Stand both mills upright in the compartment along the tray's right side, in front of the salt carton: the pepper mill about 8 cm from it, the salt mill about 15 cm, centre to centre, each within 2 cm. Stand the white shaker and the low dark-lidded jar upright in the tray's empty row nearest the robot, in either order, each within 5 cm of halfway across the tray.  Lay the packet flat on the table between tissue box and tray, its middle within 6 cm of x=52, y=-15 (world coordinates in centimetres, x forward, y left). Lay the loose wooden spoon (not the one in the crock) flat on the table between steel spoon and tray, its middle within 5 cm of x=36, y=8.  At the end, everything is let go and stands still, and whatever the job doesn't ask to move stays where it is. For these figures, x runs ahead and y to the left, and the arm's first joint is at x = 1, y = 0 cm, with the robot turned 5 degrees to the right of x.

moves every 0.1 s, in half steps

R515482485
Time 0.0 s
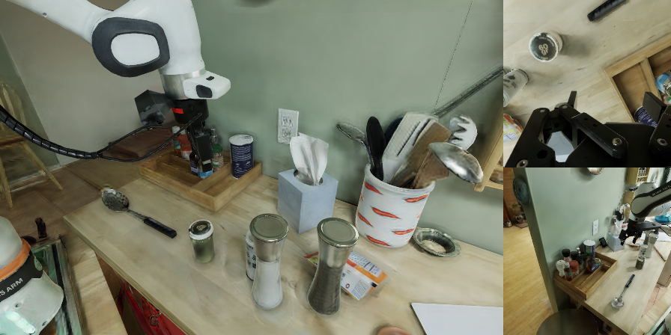C530 R465571383504600509459494591088e364463323

R531464470
R550452450498498501500
R562446434498494501500
R568446426496492501500
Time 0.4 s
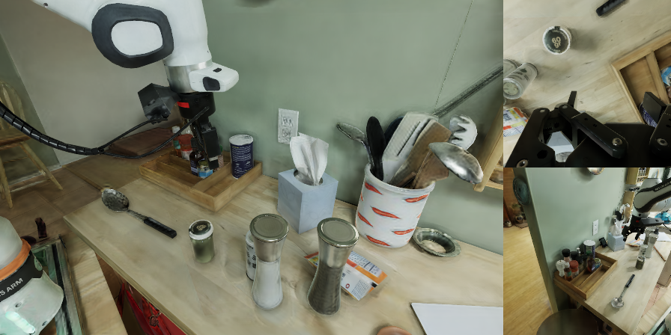C530 R471565377505599510459493591088e365463322

R552462441495492504500
R554466443495490504500
R558468442493488504500
R566466433493488504500
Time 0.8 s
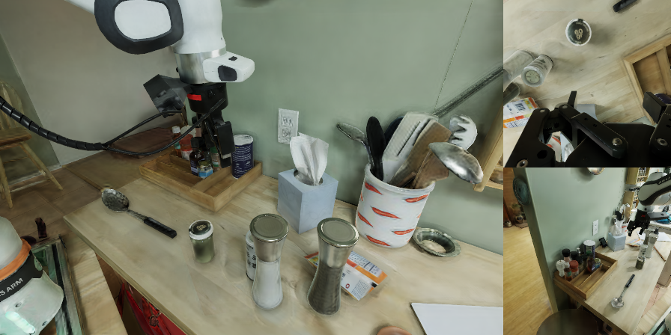C530 R478561370504599510456493590088e367463322

R556470442493490504500
R559472439493490504500
R561472437491488505500
R569470430490486503500
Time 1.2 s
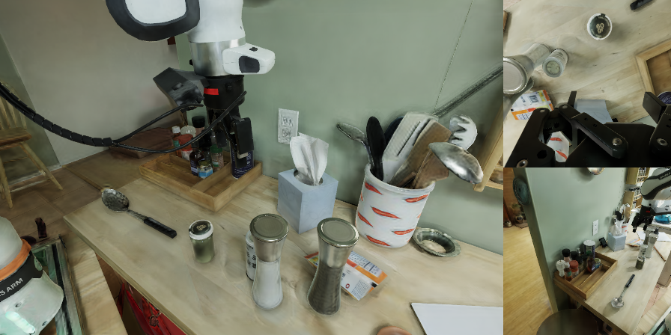C530 R486557361503600508452494588088e372463324

R558476442492488502500
R562478441493488504500
R566478439491486505500
R574476433491486505500
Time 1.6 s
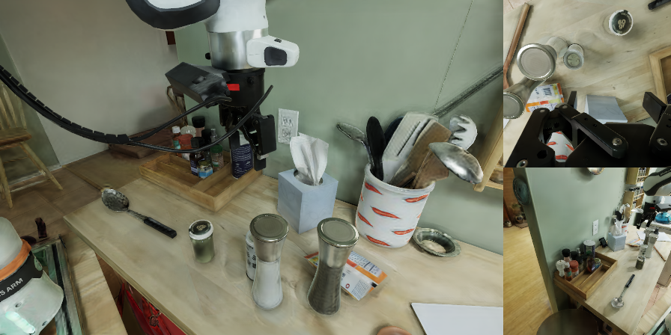C530 R495554353503600506448496585088e377463326

R563480444493488504500
R567486443493488504500
R571492442493488504500
R578494438493488504500
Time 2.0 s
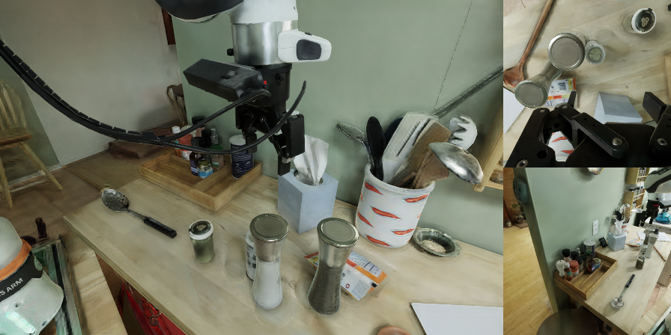C530 R503553345503600503444499583088e384463329

R565494450495490506500
R567500451497490505500
R571504450497490505500
R577506442497488505500
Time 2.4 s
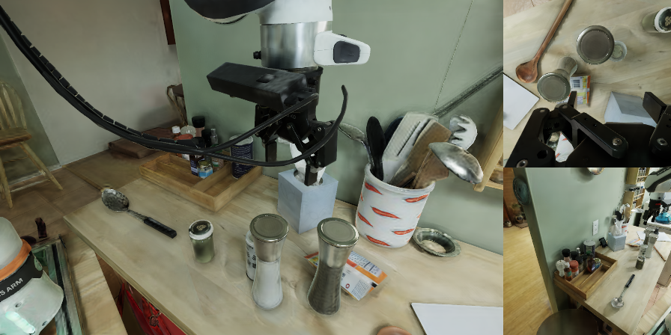C530 R512553337502600501440500580088e393465332

R563506453499490504500
R563510453499492504500
R559512458499492504500
R557512461499494504500
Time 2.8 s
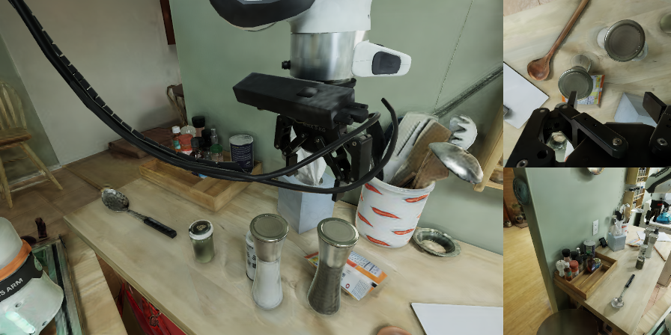C530 R520556330501600500438501578088e401468334

R552510464499494504500
R546508470499494502500
R535508477
R527510484
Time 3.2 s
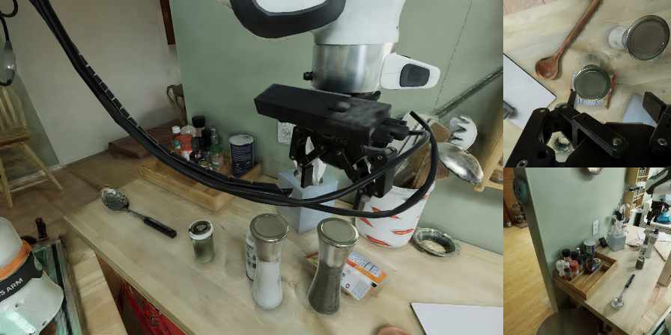C530 R526559326501600499436501577088e407470336

R521508488
R519508488
R519508488
R519508488
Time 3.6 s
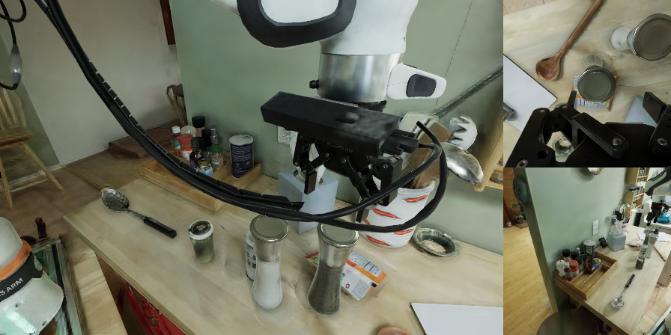C530 R527561325500600499436501577088e409471336

R519508488
R518504491
R519500493
R517496495
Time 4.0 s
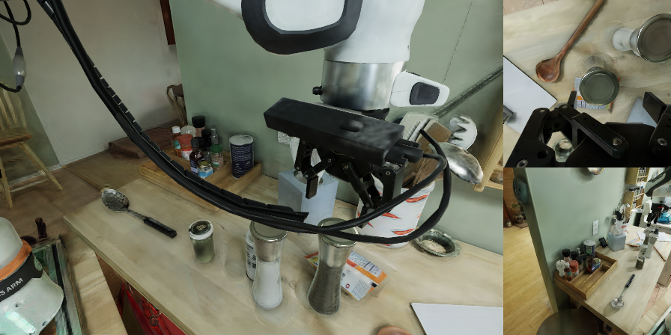C530 R527563324499600499436500577088e411472337

R515494496
R515494496
R515494494
R513494494
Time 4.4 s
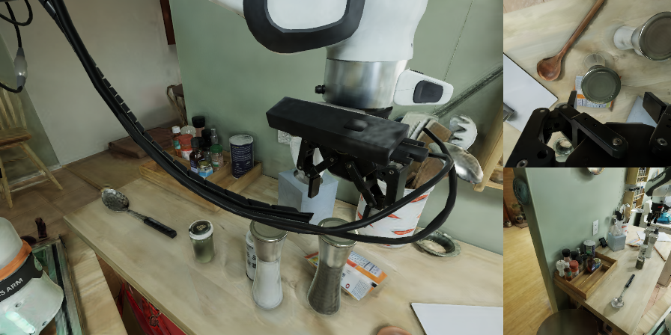C530 R528562324500600499436500577088e411472337

R509498495
R504500499
hold
hold
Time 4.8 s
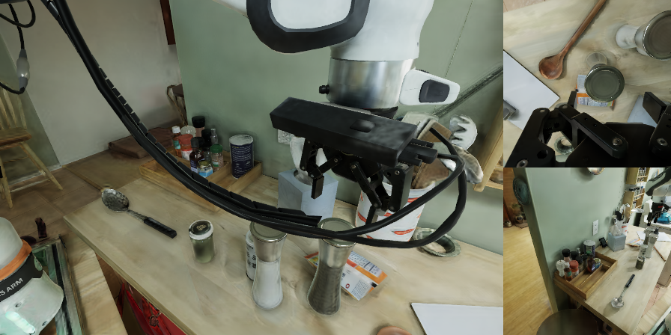C530 R529562324500600500435500576088e412473337

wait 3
R499516498
R498534494
R498550494
R496558495
R494556495
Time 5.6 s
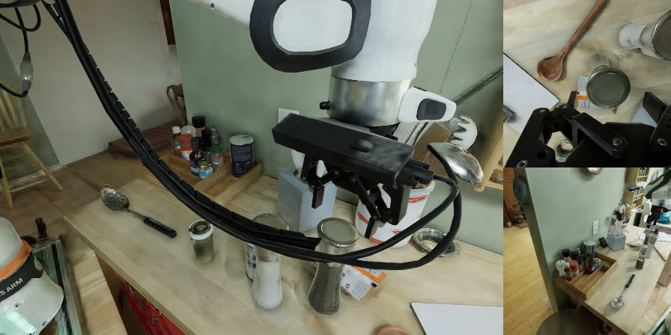C530 R530567323500600499435501576088e413473337

R493540498
R494532500
R492524500
R492522500
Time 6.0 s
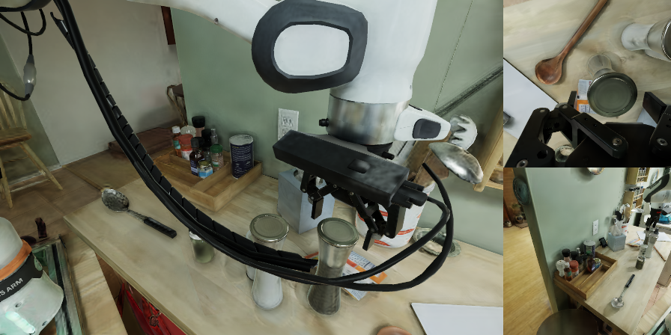C530 R530572323500600499436501576088e415475338

R492524500
R492524502
R492526502
R492520502
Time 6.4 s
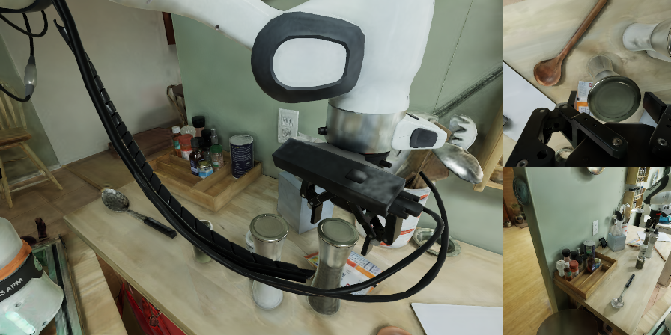C530 R530575322500600499436501577088e416475338

R492514502
R493508504
R493506504
R493504504
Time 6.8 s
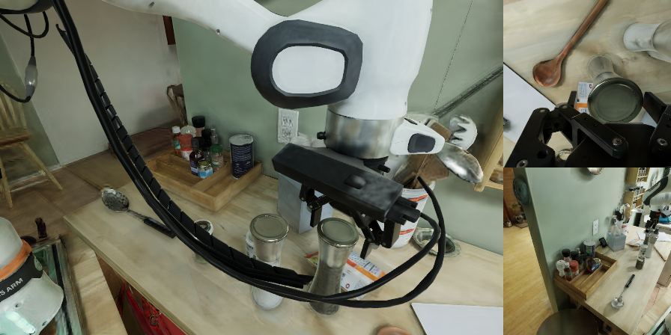C530 R530576322500600499436501576088e416475338

R493502504
R494498502
R494496502
R496494501
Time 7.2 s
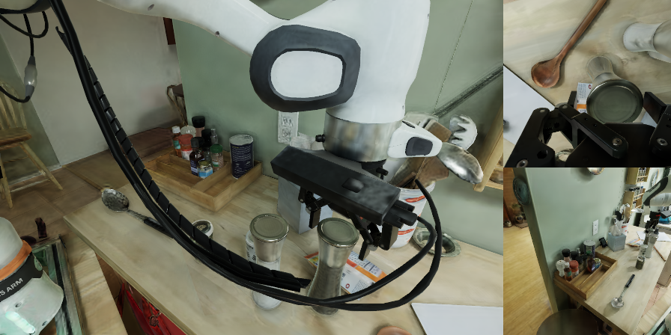C530 R530577323500600499436501576088e416475338

R496494501
R496496501
hold
hold
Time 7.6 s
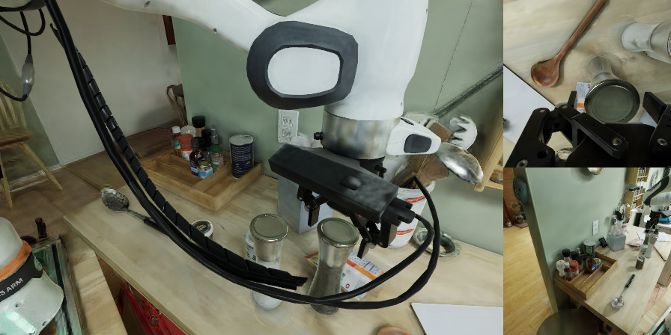C530 R529576323500600500436500576088e415475338

hold
hold
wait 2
R502500499500500500460
R502500499500500500460
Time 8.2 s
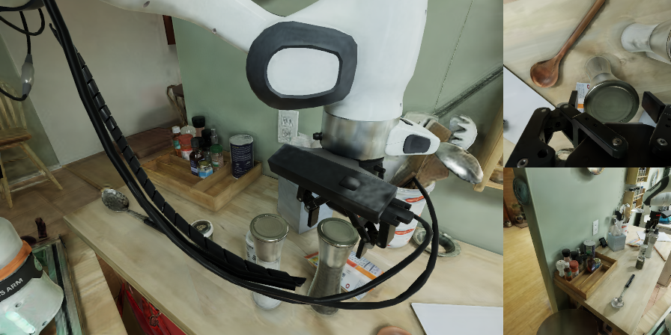C530 R529576323500600500435500576081e415474338

R502500499500500500460
R502500499500500500460
R502500499500500500460
R502502499501500502460
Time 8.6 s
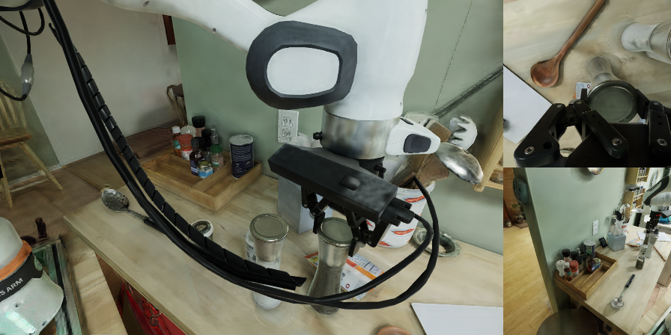C530 R529576323500600500435500576063e415474338

R502502499501500502460
R502502499501500502460
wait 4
R499470504
R498438509
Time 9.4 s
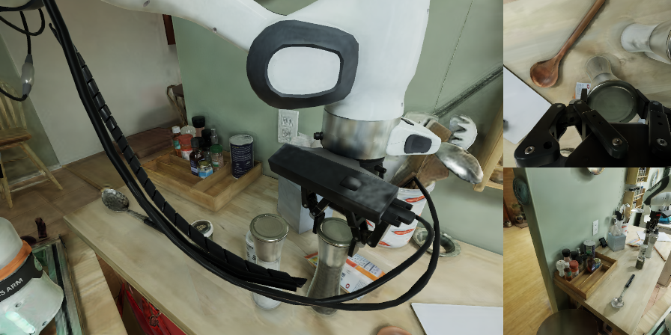C530 R529576323499600500435499576062e415474338

R492408523
R488386537499498498490
R474390555
R464402569497498497490
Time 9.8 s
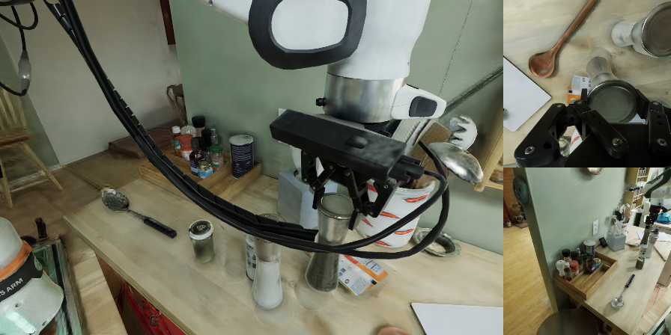C530 R528565328499600502433498575062e412473337

R461424565
R453442570495500497490
R448454571493500498490
R441462575496498499490
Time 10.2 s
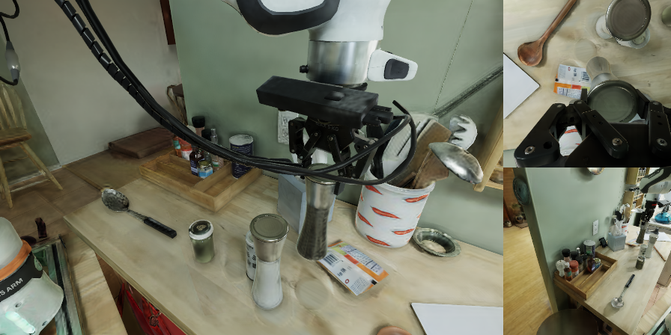C530 R525558340499600502431498573062e407470338

R448468559
R444468560495500497490
R440470559495500497490
R435470569495498497490
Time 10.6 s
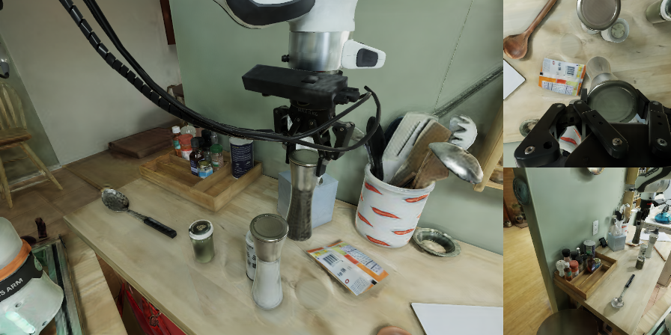C530 R519556350498600501429498571062e402468338

R441472556
R439472557497498497490
R438474558
R433476565497498497490
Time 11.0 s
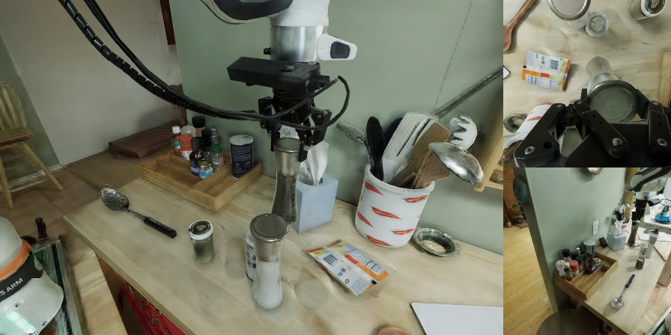C530 R513554361498600502427497569062e398467338

R442478552
R441478556496498495490
R442478558496498495490
R438478566496498495490
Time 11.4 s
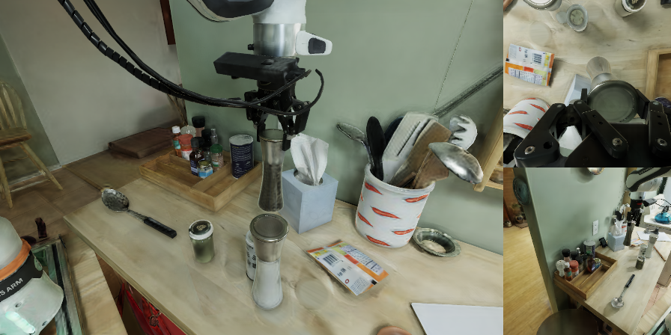C530 R506553371498600502425497566062e394466338

R447480553496498495490
R447480555496498495490
R446480557496498495490
R444480566496498495490
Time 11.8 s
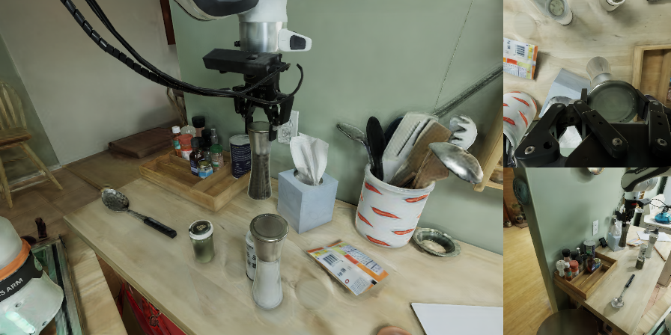C530 R500552382498600502423497563062e391465338

R452482551496500495490
R452482556496498495490
R450482556496498495490
R446480566496498495490
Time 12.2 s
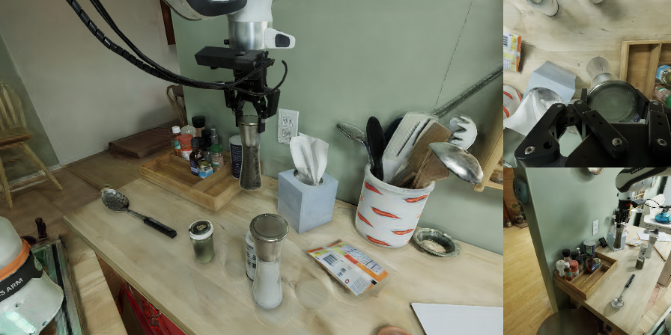C530 R494552392497600502421497561062e390465339

R454482551496500495490
R453482555496500495490
R454484557496500495490
R450484566496500495490
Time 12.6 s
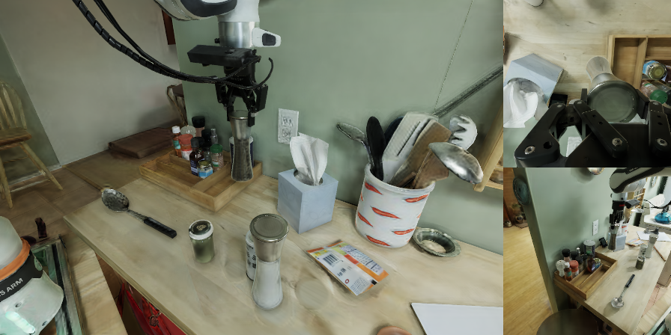C530 R488552403497600502419497559062e389465340

R460484549496500495490
R462486555496502495490
R463488559496502495490
R473488545496502495490
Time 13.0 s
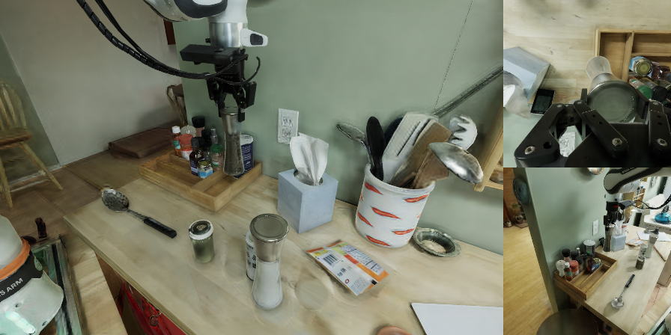C530 R482552412497600501418497557062e388465342

R476490546496502495490
R482492547496502493490
R484494546496504493490
R487496548496504493490
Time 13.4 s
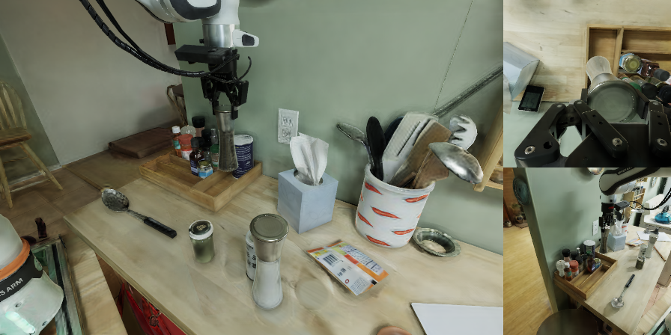C530 R477552419497600501417497556062e388465343

R489500547498504492490
R492504544498504492490
R499514534498504492490
R503524526498504492490
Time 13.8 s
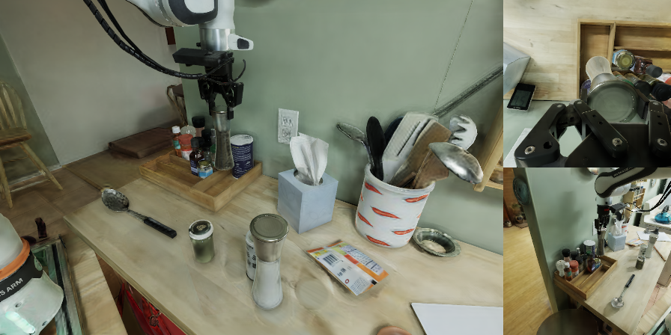C530 R474555424496600500417497556062e389465345

R507532517498506492490
R509540510500506492490
R507546504500504492490
R505548503500504492490
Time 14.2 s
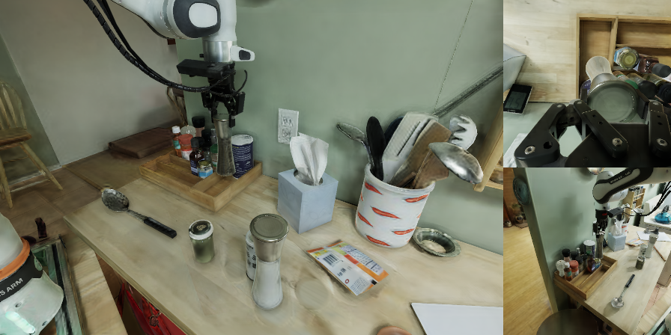C530 R475562426496600500417497556062e391466347

R502532501500504492490
R502528499500504492490
R504524499500504492490
R504522499500504492490
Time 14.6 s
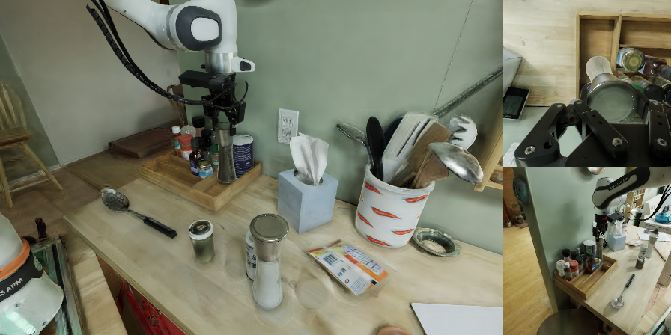C530 R476568426496600500417497556062e392467349

R504514499500504492490
R504512499500504492490
R504510499500504492490
R504510499500504492490
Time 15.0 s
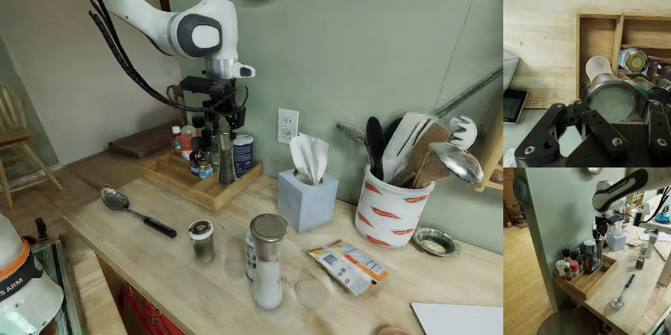C530 R476571426496600500417497556062e393467349

R504512499500504492490
R504512499500504492490
R504510499500504492490
R504504499500504492490
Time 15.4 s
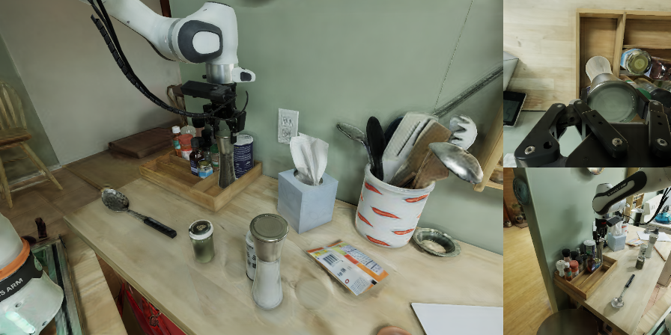C530 R476574426496600500418497557062e394468350

R504498499500504492490
R504498499500504492490
R504498499500504492490
R501496498500502494490
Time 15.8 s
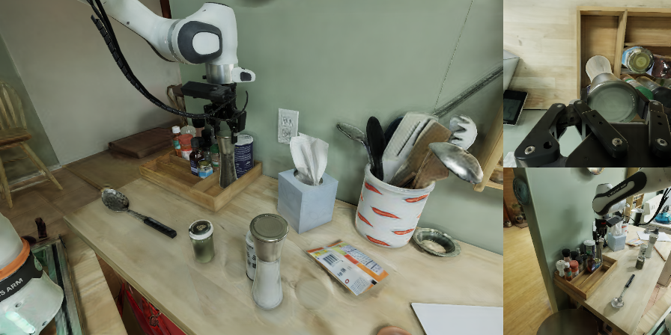C530 R476574426498600500418499557062e393468350

R499496496
R498496494
R498496494
R498496494
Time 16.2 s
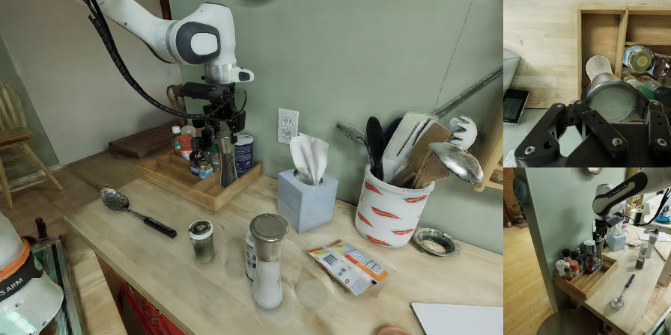C530 R476574426500600500418500558062e393467350

R499496496
R498496499
R498496501
R499496502
R499496502
R499496502
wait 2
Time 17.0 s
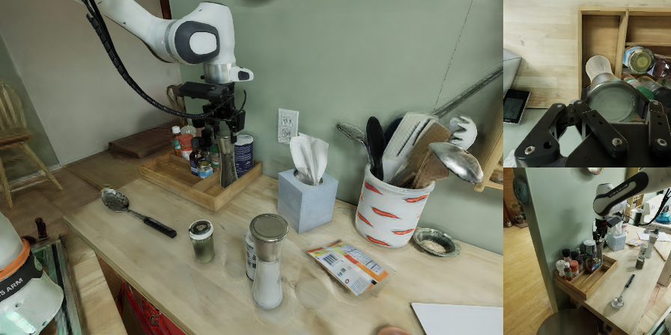C530 R476574425500600500418500558062e392467349

hold
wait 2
R500500500498500501526
R500500500498500501526
R500500500498500501526
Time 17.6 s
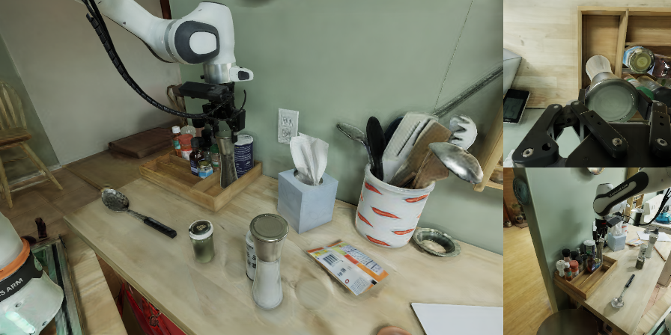C530 R476573426500600500418500558072e392467349

R500500500498500501520
R499504498498500501511
R499506498
R500508500
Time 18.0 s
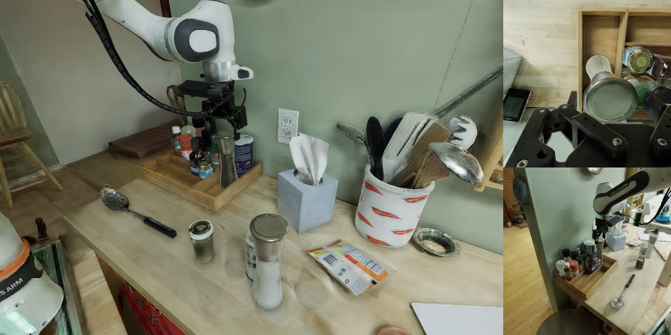C530 R476573425500600500418500557088e392467349

R500508500
R501508502
R501508502
R501506502
R501506502
hold
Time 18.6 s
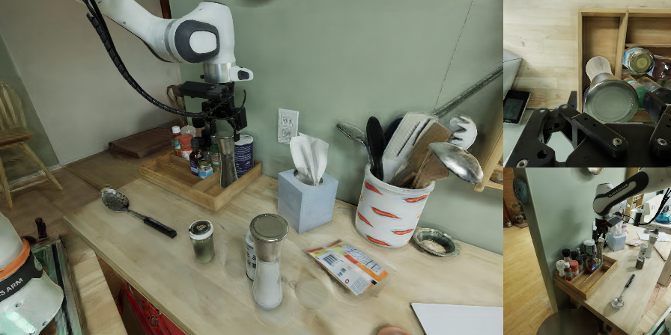C530 R476574425500600499418500558088e392467349

R501476496
R499448490
R496428466
R492416442
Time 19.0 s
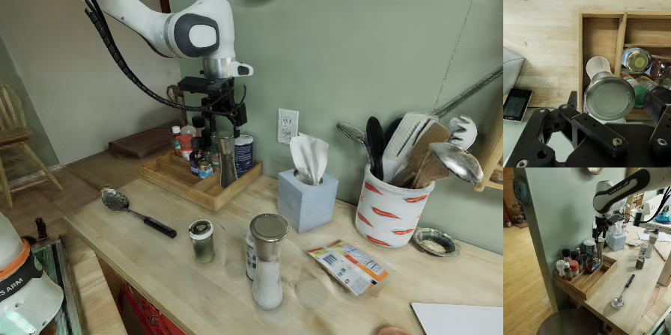C530 R476569424500600499418501558088e391467348

R488426416
R483442399
R479458390
R473478385
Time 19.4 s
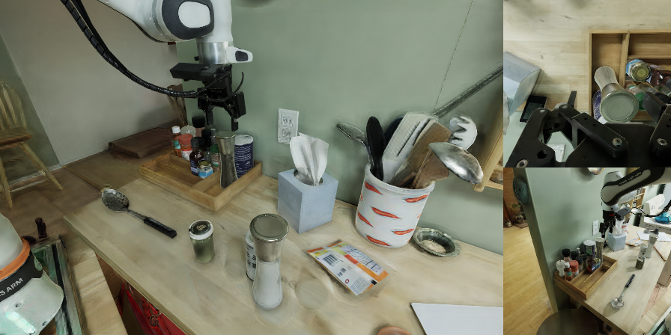C530 R476561413500600498420501560088e385464340

R471490384502494501500
R471498384502494501500
R474500410504494501500
R474506412504494499500
